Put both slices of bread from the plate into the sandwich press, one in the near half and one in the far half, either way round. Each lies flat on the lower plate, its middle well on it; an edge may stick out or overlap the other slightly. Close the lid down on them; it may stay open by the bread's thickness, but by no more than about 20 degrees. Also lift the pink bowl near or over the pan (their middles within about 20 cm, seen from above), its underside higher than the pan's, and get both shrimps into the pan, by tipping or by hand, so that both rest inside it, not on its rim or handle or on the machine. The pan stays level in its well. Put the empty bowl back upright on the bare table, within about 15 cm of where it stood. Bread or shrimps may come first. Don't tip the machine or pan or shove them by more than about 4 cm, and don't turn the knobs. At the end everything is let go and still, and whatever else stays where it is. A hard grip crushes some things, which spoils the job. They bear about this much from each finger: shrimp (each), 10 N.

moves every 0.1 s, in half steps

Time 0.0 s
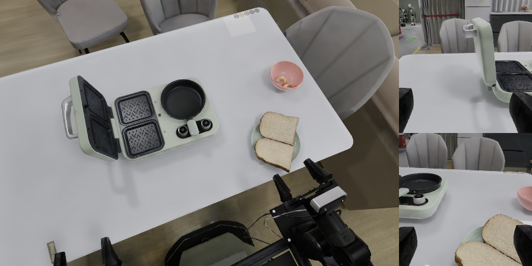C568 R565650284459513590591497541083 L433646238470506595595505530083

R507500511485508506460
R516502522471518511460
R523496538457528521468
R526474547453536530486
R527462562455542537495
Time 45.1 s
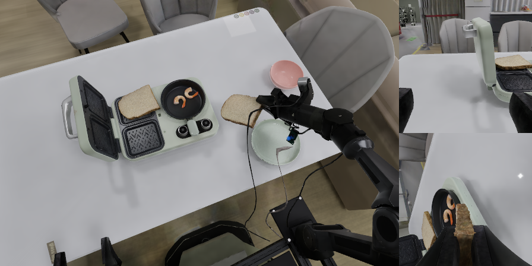C568 R546650337442554561551582476007 L433646238470506595595505530083

R371470487497534514500
R372476485498534512500
R372488479499534508500
R371492475502534507500
R374498471505534504500
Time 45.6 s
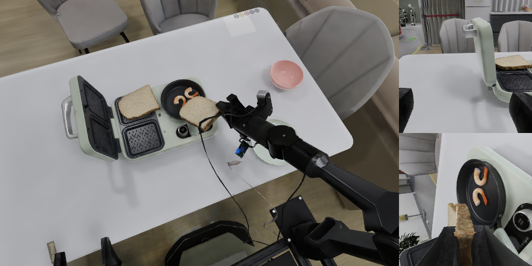C568 R514647329448551569535586462007 L433646238470506595595505530083

R376502466509534503500
R382500461516534501500
R383498458521532501500
R389498455525532500500
R394496453529534502500
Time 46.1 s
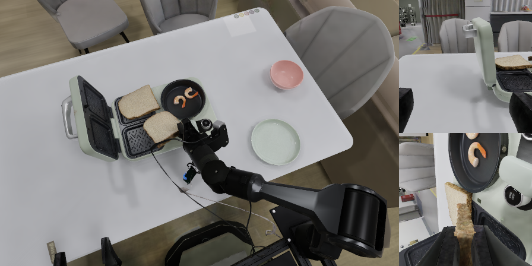C568 R486654315462551577521586454007 L433646238470506595595505530083

R409494456530532504500
R423488461532530507500
R443474476532524507500
R458460488533520507500
R482450504530514504500
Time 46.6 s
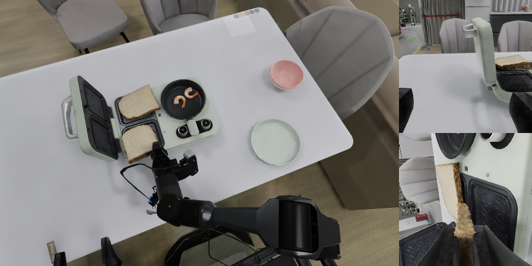C568 R470661304472545584510589455007 L433646238470506595595505530083

R501448515527510503500
R510448520525506500500
R512448521524506498500
R512448521524504498500
R510446520524504498500
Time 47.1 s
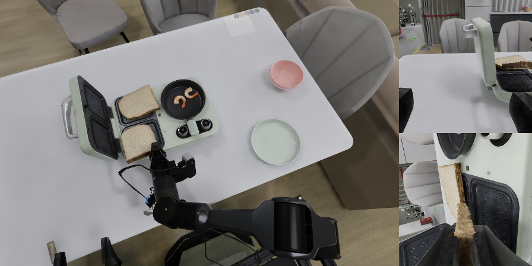C568 R470661304474544586507590457007 L433646238470506595595505530083

R509452518522502497500
R503456516520500498500
R496460511518498498500
R493468508515496499500
R494478504511496499500
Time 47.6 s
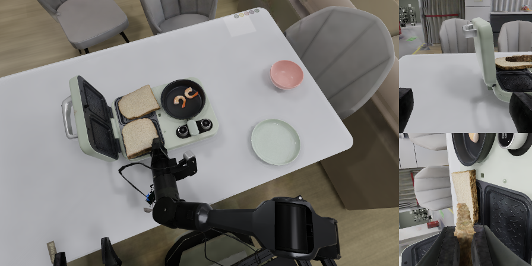C568 R471656306477538589508592462007 L433646238470506595595505530083

R496488501506496500500
R498496499
hold
R501504498
R501504498
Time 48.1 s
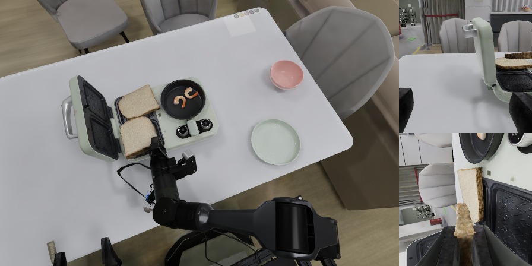C568 R470654306475536590508593465007 L433646238470506595595505530083

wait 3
R493530521499502497500
R484554539501504496500
R481572544
R484576545501504496500
R491558531
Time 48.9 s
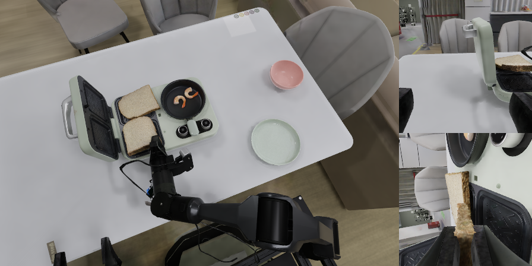C568 R469666312478536591510593466007 L433646238470506595595505530083

R495542520499502502500
R496522511
R499510508
R501504509
R501504509
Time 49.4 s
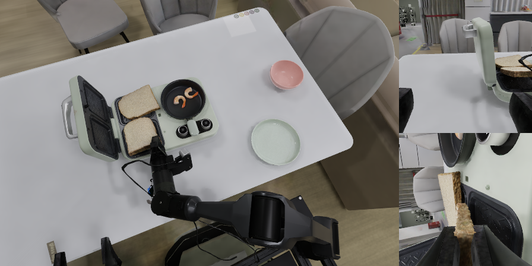C568 R468669313477535591509594466007 L433646238470506595595505530083

R501504509
R501504509
R502502507
hold
hold
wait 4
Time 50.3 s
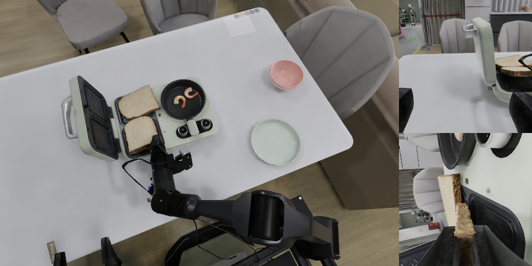C568 R468669314478535591509593466007 L433646238470506595595505530083

R501502498500502500525 L497496514498500506460
R503502499500502500525 L495492528494502513460
R503502497500502500514 L493486546491504520460
R506502494 L491482558491506526460
R510498482 L489480575486512533464
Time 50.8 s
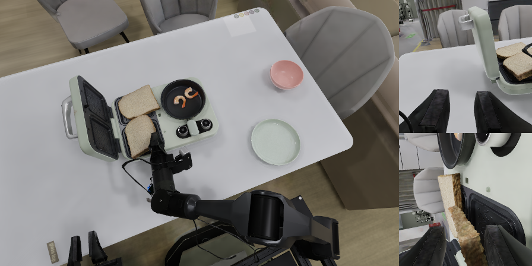C568 R468670314478535591508593465031 L432648245471514595595518526010

R514494473 L489476587483516537481
R519488458 L481472604478524545500
R523480446 L473476614476530551500
R540468452501502496500 L460482622475536555500
R555462462503500492500 L449486624476538557500
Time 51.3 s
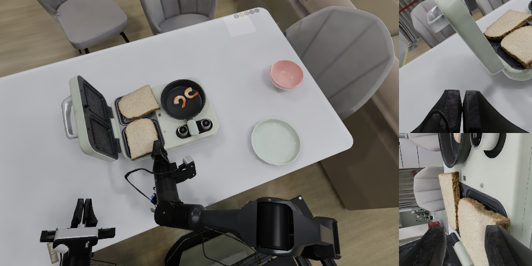C568 R471668307477535591509594466031 L428649264482528594588548502000

R591462483503498484500 L440490623482542559500
R620468497505494479500 L440492619489544557500
R640474504507490475500 L448492607495542551500
R647476509507488473500 L458490596498540544500
R637482507508488475500 L467480577503530535500
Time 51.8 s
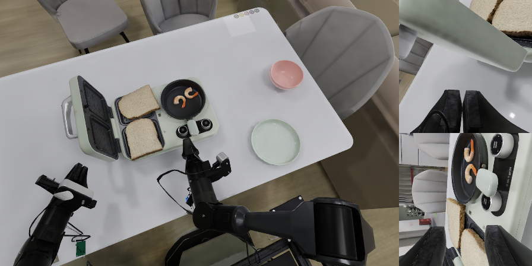C568 R497658305477535591523593470031 L418657289506541591558573463000

R625490505508490477500 L472470562507522530500
R598498504507492479500 L479460537508508520500
R579506504505494480500 L483454519511498512500
R546512501503498484500 L484450509511494506500
R523518500502500488500 L484450509511492504500
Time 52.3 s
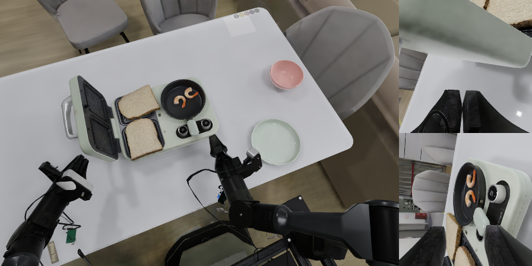C568 R514654306474534591531592475031 L417659294512543589546577456000

R511520499501500490500 L484450509511490504500
R508518501501502492500 L484450509512490502500
R508518501501502492500 L485454507510490501500
R508518501501502492500 L488468504508492501500
R508518501501502492500 L493484502504494501500
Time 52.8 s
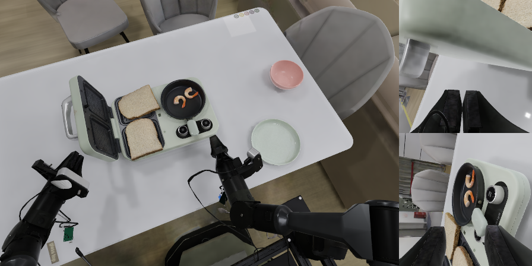C568 R514655305474534590533591475031 L415653295509539592547580462000

R506514502500502494500 L496494501
R506508502
R504504501
R504502501
hold
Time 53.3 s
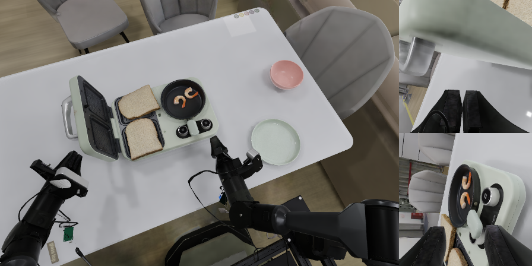C568 R515656306475534591534591475031 L415653295508539592547580462000

hold
hold
L521494507
L542486514
L555482519498504499500
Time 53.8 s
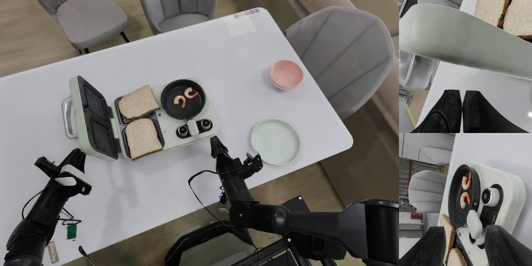C568 R515656306476534591535590475031 L419651297508539592545581462000

L557482518496506501500
L562482522494508500500
L572478525494512500500
L600484535492522499500
L624492541491530497500
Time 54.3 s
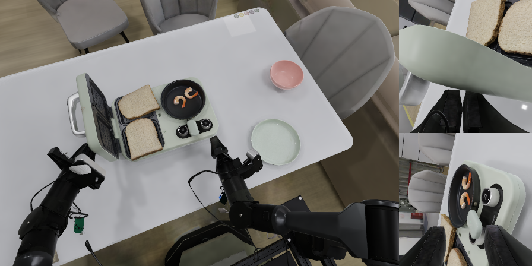C568 R515656306476534591535590475031 L425650300506545589544579458000

L634506540491532497500
L631522537491532497500
L620536533489528496500
L608544529488526498500
L591552525487522500500
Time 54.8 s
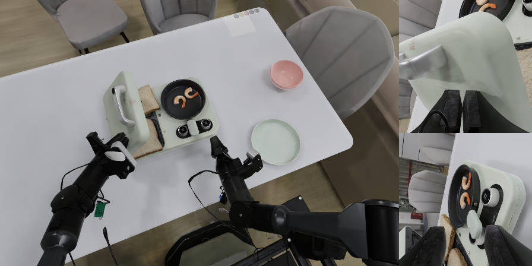C568 R515656306476534591535590475031 L449652308523549584537575446000

L576556520489520502500
L558556516490516505500
L547552512492514506500
L535546510492510504500
L527542507492508504500
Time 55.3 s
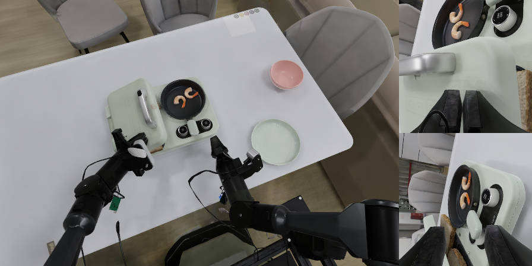C568 R515656306476534591535590475031 L460661311531553579531573439000

L520534505494508504500
L516530501495508507500
L511524499496506505500
L508522496496504505500
L506520496495504502500
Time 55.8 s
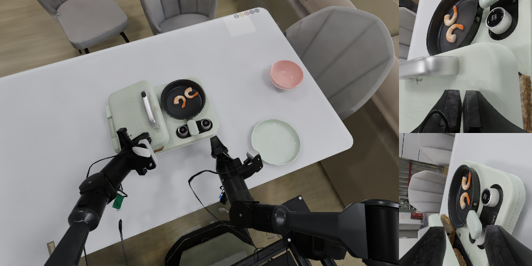C568 R515656306476534591535590475031 L462663312532554578529573438000

L506520496495502502500
L506518496
L506520496495502502500
L504518495
L501514496
L501514496
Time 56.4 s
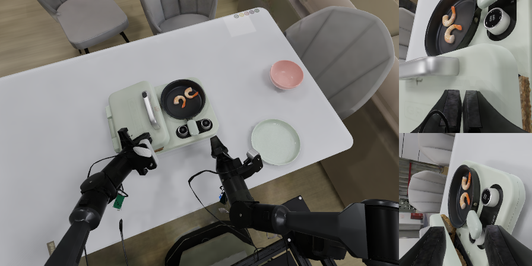C568 R515656306476534591535590475031 L462663312532554578528573438000

L501512496
L499510496
L499508496
L499508496
L499508497
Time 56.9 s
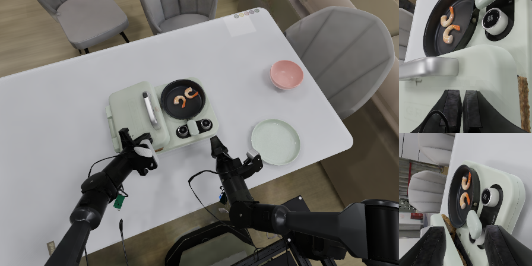C568 R515656306476534591535590475031 L462664312532555577528573437000

L499506497
L499506497
L499506497
L499506497
L499506497
L499504497
L499504497
L499504497
L499504497
L498504499
L498504499
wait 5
L492476487502500501540
L486448472502500501540
L477436445502500501540
L469426430502502501539
L463404430511500498525
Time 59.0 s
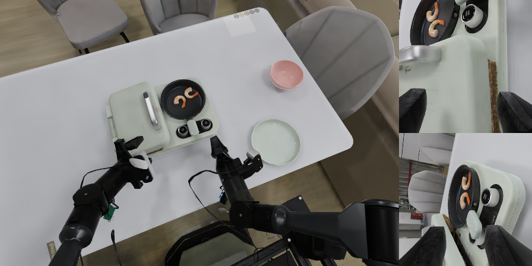C568 R515656306476534591535590475031 L460662301532560573525569432064

L461390434516498495510
L469406449518498496500
L473422463518496496500
L482436485516496497500
L487446502514496496500
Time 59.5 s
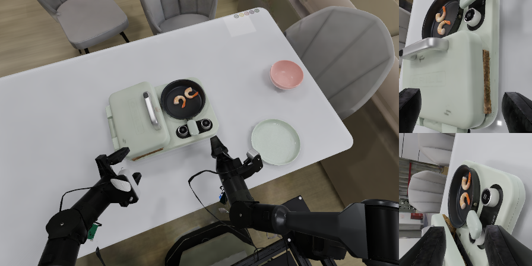C568 R515656306476534591535590475031 L455653289533558575527571434069

L492450512513496498500
L491452514513496498500
L491452514513496498500
L491454514513496498500
L493460514511498498500
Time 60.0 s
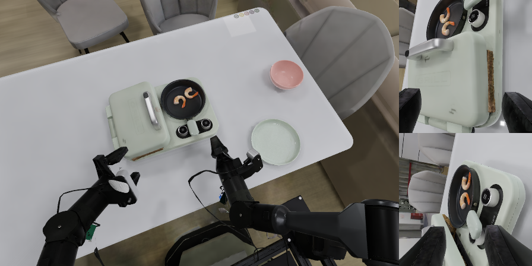C568 R515656306476534591535590475031 L454651290532556577527572436069

L495468513510498497500
L497480509507498498500
L499488504
L499496502
hold
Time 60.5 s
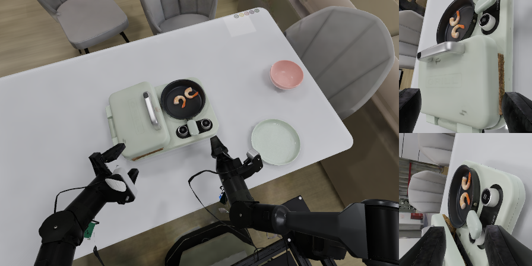C568 R515656306476534591535590475031 L454648291532553579528574439069

hold
hold
hold
hold
hold
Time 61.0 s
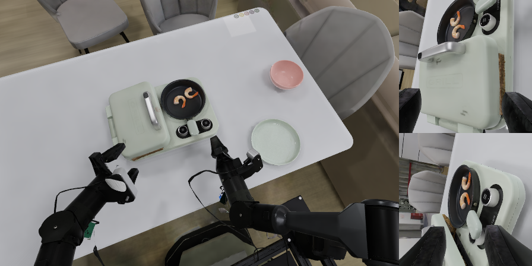C568 R515656306476534591535590475031 L454648291532552579528574439069

hold
hold
hold
hold
hold
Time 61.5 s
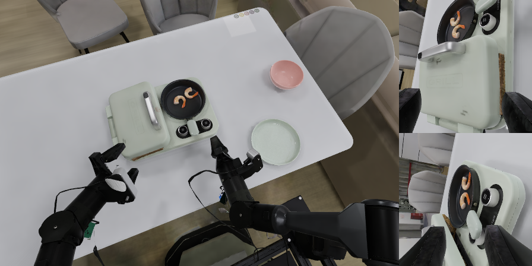C568 R515656306476534591535590475031 L454648291532552579528574439069

hold
hold
hold
hold
hold
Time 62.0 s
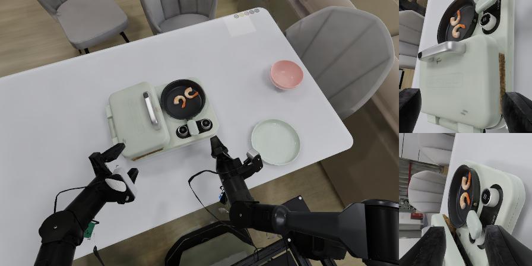C568 R515656306476534591535590475031 L453648291532552579528574439069

done
